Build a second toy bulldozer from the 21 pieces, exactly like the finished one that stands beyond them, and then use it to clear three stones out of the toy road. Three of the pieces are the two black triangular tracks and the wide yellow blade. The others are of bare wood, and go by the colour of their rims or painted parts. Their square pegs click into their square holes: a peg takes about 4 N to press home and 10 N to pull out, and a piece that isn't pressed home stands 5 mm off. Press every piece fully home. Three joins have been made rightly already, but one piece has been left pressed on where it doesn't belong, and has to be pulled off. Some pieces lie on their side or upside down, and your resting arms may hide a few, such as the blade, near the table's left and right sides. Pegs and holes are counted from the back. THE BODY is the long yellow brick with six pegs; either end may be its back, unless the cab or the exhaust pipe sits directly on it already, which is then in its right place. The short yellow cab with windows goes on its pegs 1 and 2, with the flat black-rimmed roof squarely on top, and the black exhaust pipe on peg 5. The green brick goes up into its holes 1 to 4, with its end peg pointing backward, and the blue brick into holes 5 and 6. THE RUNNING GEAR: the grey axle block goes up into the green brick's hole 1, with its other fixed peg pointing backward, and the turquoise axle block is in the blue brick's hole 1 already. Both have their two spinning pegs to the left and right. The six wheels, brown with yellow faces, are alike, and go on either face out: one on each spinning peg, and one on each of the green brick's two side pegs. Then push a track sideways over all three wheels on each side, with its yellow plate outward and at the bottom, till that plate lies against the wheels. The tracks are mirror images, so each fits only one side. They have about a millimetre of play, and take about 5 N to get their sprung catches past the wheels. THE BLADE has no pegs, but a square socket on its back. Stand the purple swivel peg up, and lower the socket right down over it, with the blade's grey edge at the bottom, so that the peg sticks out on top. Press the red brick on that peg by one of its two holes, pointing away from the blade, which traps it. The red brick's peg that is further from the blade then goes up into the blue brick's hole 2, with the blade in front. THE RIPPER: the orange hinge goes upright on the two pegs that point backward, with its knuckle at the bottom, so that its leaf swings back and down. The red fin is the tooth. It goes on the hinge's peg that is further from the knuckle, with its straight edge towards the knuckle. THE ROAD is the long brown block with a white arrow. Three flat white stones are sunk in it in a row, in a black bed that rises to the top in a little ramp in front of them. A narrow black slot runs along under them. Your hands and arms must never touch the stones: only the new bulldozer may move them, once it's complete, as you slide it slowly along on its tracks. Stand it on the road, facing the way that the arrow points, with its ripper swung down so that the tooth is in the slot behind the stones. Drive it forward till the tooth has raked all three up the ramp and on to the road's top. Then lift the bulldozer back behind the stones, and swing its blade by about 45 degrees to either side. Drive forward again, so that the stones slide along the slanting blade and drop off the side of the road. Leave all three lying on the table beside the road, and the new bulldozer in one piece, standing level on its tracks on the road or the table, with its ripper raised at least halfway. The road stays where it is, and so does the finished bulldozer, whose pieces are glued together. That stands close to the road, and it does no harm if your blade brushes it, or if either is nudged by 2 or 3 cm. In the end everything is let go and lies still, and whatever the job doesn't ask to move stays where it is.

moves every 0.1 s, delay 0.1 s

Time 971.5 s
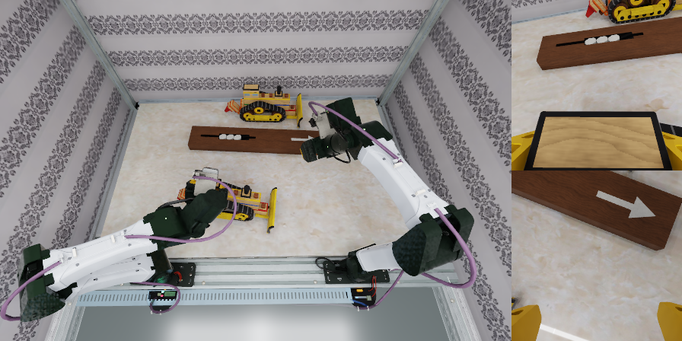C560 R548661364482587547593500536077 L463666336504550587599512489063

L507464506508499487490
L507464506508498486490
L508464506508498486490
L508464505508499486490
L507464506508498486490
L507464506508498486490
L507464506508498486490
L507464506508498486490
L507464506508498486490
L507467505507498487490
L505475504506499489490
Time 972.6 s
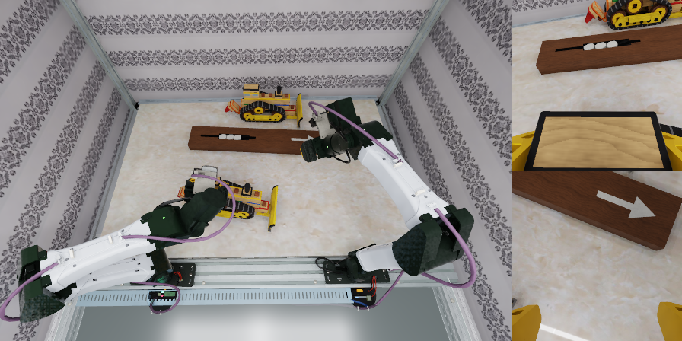C560 R548661364482587547593500536077 L464661336506547588599508489063

L503486503504498493490
L502494503503498495490
L503495503502499496490
L502495503502498496490
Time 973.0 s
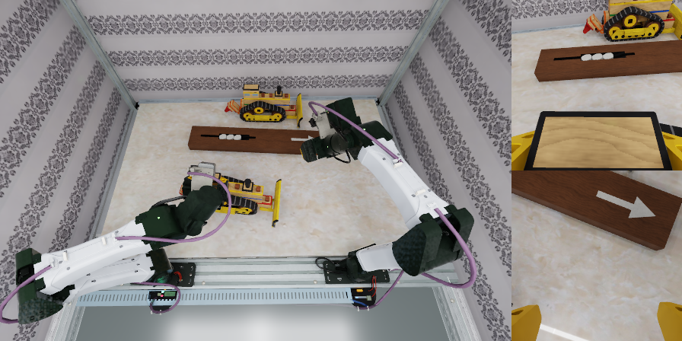C560 R548661364482587547593500536077 L464659337507545589599505489063

L503496503502499496490
L503495502502499496490
L503495503502499496490
L503495503502499496490
L503496503502499496490
L503496502502499496490
L503495502502499496490
L503496502502499496490
L509490512502498496490
L514484522501498496490
L521479533501498496490
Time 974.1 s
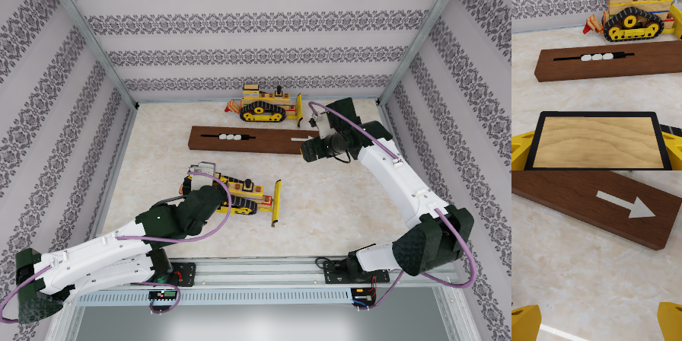C560 R548661364482587547593500536077 L465657338507545589599505490063

L525478540501498495490
L522484532501500495490
L523486534501502495490
L523487537501502495490
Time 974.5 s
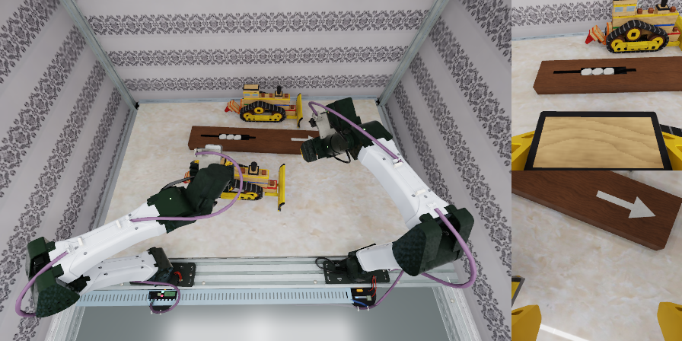C560 R548661364482587547593500536077 L469652348503546589600504494063

L521489533501502496490
L521488537502502495490
L521487540503503495490
L519489535503503495490
